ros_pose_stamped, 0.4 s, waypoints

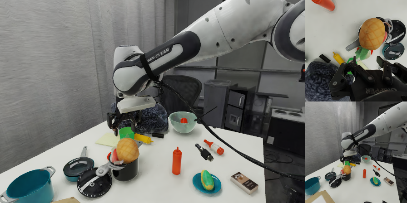R 801 -8 144, 13 -2 -99, 42 91 4, 72. Camera 368 447 487, 51 -80 -32, -84 -54 -1
pose: {position: {x: 0.8010, y: -0.0078, z: 0.1436}, orientation: {x: 0.214, y: 0.975, z: 0.005, w: 0.064}}
gripper: {position: 0.0722}

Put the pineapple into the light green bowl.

pose: {position: {x: 0.8059, y: -0.0173, z: 0.1455}, orientation: {x: 0.204, y: 0.976, z: -0.009, w: 0.071}}
gripper: {position: 0.0729}
